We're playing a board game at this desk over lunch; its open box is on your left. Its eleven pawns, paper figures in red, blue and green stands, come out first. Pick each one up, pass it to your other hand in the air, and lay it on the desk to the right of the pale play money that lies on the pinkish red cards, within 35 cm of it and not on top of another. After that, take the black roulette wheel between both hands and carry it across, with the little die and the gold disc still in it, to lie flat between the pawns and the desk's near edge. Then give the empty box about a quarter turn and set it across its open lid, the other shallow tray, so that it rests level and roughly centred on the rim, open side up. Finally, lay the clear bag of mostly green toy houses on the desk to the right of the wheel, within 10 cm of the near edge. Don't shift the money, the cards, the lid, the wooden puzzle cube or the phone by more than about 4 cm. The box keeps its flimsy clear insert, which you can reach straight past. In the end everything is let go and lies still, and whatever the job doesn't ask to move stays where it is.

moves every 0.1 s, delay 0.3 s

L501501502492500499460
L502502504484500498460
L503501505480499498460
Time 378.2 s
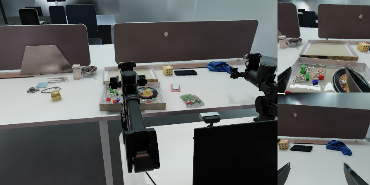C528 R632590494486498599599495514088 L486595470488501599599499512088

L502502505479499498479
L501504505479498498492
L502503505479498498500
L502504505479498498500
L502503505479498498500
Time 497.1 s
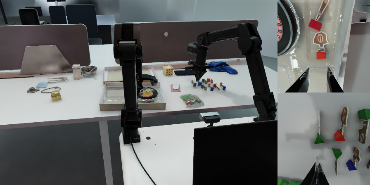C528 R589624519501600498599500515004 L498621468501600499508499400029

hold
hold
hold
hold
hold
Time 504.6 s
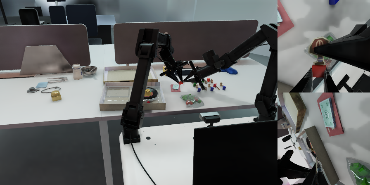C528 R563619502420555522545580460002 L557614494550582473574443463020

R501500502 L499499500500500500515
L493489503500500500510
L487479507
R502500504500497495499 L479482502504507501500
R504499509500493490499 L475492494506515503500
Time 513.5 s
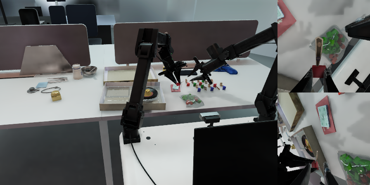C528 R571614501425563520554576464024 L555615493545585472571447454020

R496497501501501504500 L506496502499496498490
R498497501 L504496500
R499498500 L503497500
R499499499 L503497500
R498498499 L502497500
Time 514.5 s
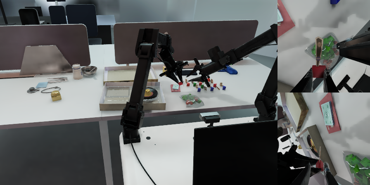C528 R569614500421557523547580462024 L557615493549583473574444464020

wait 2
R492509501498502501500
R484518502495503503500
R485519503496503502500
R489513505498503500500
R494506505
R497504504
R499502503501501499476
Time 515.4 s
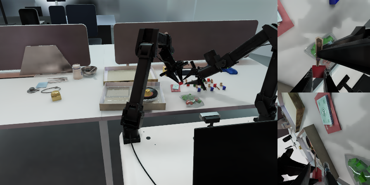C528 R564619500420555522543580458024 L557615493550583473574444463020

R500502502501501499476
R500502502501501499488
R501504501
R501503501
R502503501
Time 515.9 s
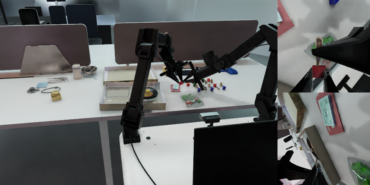C528 R562619501419555522543580458001 L557615493549583473574444463020

R501503501 L500499500500500499515
R501503501 L499499500500500499515
R501502500 L493489503500500500511
L486481507
R503499501500495495500 L475485506503506502540
R506498504500492489500 L468496501506512503540
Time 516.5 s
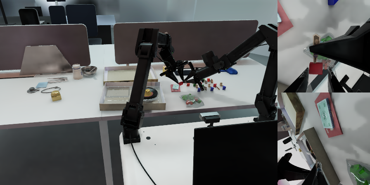C528 R563620502421556524544580458001 L557613494551582474574443464034

R509498507501489486499 L463504499509515504540
R512501506500488484499 L462505499511516503521
R514503505500488484499 L463506499511517503509
R514502505500488484499 L463508499511517503500
R514503507500489483499 L463509498511517503500
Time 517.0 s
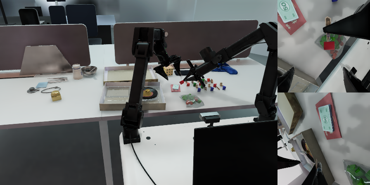C528 R565619505428567516559572464002 L544608496547585476568448448086

R515503507501489483499 L463508499511517503500
R515503507501488483499 L464509500512517503500
R516503507500488483499 L464510500511517503500
R516504507500489483499 L464510500511517503500
R516505506500489483499 L464511500511517503500
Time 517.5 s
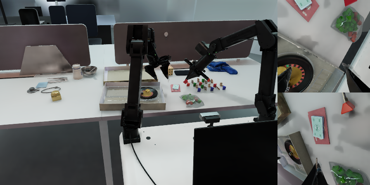C528 R570618510445583506580555477002 L528610496540590480553460426087

R515505506500489483499 L465511500512517503500
R515506506500489483499 L465511500512517503500
R515508506500489483499 L465512500511517504500
R513509504500489485499 L468512499510515504500
R509506501499492489499 L477510499507511503500
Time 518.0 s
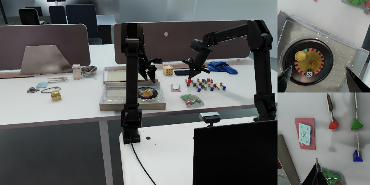C528 R576620515467594500594533492002 L513614496534593488534476409087

R507505500499493491499 L482508500506510502500
R505505500500494491499 L483509499506510502500
R505506499500494491499 L483509499505509502500
R504505499500495492499 L486508499504508502500
R504502499499497495499 L491505499502505502500
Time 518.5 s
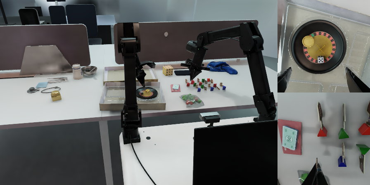C528 R579623517484599498599516504002 L503618495531595494519488402087

R503502499499497495499 L492505498502505502500
R503502499500496494499 L492507498503506502500
R503503498500495493499 L491509498504507503500
R503503498500495493499 L491509499504507503500
R504503499499496493499 L491508500504506502500
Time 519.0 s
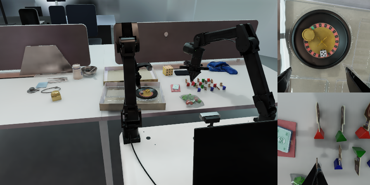C528 R580624517493600497599507510002 L500619495530595498510494401087

R504501498499497495499 L493506499502504502500
R503500498499499497499 L496503499
R502499498 L497502498
R502499499 L497502498
R502499498 L498502498
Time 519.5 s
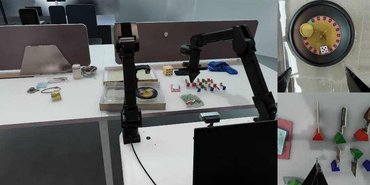C528 R580626517500600497599500515002 L498621496529596501503500400087

L497503498
L498502498
L499502498
hold
hold
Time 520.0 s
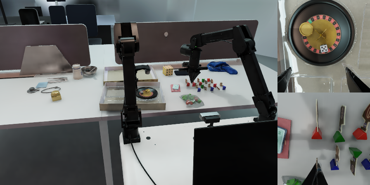C528 R580625517501600497599499515002 L497622495528596501503500400087

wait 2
R500510500
R500520500
R500522501
R499519502
R499513502
R500509501
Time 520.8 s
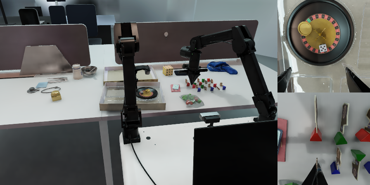C528 R580630516502600496599499515002 L497622495528596500503499400087

R501505501
R501504501
R501503501500499500523
R501502500500499500523
R501502500500500500517
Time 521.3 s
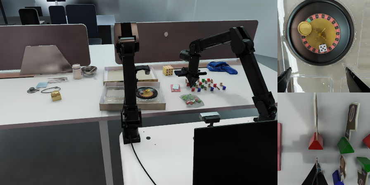C528 R580634517501600497599499515002 L497622495528596500503499400087

R501502500
hold
hold
hold
R500482500
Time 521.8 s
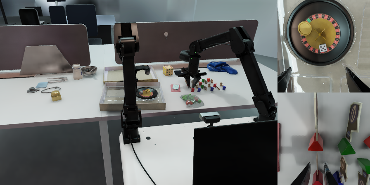C528 R580634517501600497599499516024 L497622495528596500503499400087

R500465500
R497460499503493503540
R495464496505485506540
R487472493506481508540
R480477490507479509531
R474483488507479510519
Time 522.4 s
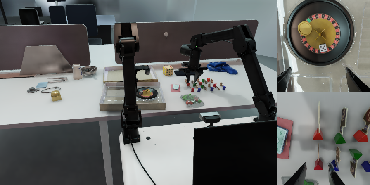C528 R580622517498600500597501522057 L497622495528596500503499400087

R471486488507479510507
R469491488507479510500
R469493487507479510500
R468495487508480511500
R468496488508480511500
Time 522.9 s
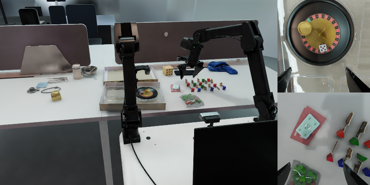C528 R569616512485598508585509552087 L497622495528596500503499400087

R467497489508479511500
R467498489508479511500
R467499489508479511500
R467499489508479512500
R467500490508479512500
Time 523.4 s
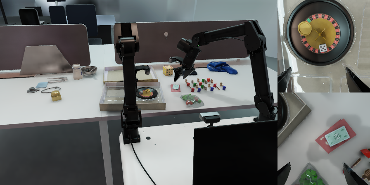C528 R555616506469594511563512577087 L497622495528596500503499400087

R467501490507479512500
R466503490507479511500
R469507490507480510500
R478505492505486508500
R481503494504487508500
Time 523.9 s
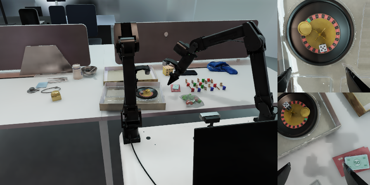C528 R542618502452587509535510593087 L497622495528596500503499400087

R482502495504488507500
R483503494503488507500
R486502494503489506500
R487501496503490506500
R488501496503490506500
